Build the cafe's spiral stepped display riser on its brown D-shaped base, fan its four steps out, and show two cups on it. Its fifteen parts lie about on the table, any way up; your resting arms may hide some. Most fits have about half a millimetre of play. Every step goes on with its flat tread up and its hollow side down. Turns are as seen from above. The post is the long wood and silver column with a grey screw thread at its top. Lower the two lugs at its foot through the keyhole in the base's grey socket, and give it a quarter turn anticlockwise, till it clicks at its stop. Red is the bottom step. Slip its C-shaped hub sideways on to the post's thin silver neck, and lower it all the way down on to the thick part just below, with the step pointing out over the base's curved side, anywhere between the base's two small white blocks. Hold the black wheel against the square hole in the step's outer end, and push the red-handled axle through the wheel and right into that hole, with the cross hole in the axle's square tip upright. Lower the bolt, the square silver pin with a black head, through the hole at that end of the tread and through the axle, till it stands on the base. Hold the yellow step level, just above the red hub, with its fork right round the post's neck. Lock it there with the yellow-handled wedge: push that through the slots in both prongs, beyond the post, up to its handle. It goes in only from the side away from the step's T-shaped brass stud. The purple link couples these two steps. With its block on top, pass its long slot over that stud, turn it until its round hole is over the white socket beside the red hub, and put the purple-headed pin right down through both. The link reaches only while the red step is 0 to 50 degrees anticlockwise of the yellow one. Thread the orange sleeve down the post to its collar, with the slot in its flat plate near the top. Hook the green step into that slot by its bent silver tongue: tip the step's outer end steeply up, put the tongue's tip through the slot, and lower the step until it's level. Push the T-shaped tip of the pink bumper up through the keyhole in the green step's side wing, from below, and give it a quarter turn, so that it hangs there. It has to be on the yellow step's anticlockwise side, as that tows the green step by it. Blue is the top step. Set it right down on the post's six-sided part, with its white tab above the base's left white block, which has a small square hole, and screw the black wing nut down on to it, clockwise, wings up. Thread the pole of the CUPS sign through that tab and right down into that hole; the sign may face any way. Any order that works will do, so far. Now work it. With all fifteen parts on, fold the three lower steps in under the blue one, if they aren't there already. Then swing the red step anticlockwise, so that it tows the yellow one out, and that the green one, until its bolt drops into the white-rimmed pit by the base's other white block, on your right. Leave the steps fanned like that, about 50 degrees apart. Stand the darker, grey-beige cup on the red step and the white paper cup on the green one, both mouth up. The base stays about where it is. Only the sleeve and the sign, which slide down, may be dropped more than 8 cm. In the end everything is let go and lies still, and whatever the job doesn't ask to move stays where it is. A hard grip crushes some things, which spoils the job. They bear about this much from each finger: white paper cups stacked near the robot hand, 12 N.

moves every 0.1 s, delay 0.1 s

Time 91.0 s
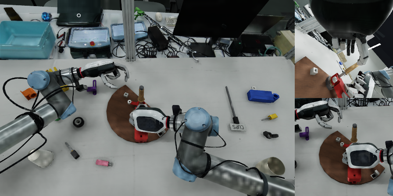C560 R505694336496591541400497497063 L478663366569476432433515427061

R500504499
R500504499
R500504499
R500504499
R501503499
